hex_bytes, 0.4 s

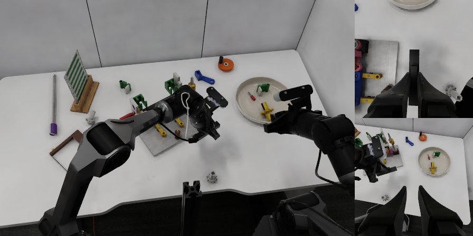R 262 740 516, -22 71 66, 95 2 30, 19. L 95 925 602, 28 94 21, 60 0 -80, 10. Camera 1039, 0 82 57, 100 0 0

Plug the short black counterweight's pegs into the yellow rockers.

800800800800800800D056BC55D7E47DF7E482DFFF
